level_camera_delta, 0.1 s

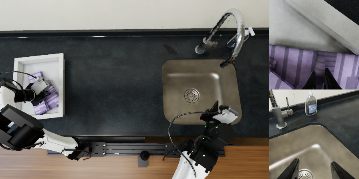R 355 722 105, 46 35 81, 87 0 -49, 34. L -493 847 197, 29 91 29, 62 5 -79, 12. Camera 915, -3 97 24, 100 3 0

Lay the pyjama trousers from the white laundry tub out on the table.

R500500500500500500499 L516449500512483489488
